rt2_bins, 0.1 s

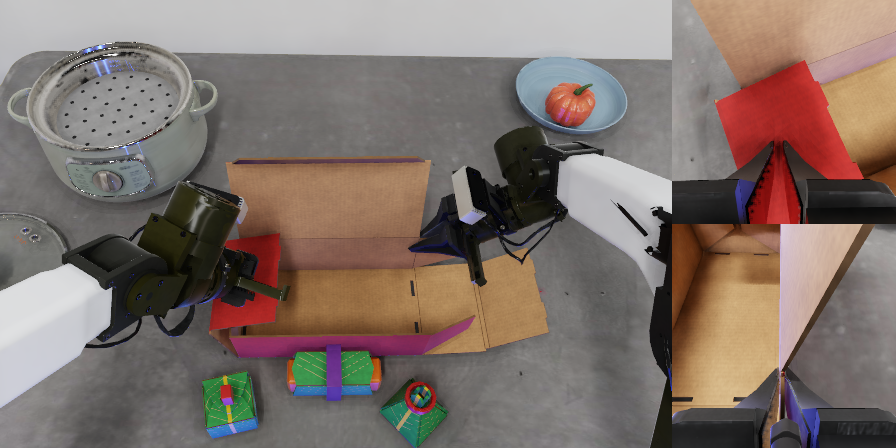R 401 -112 65, -1 79 -62, 100 1 0, 3. L 335 117 105, 50 -20 -84, -35 -94 1, 3. Camera 1 9 689, 57 -1 -82, -1 -100 1

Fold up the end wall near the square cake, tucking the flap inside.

0 128 128 128 128 128 128 255 128 125 129 129 132 140 212
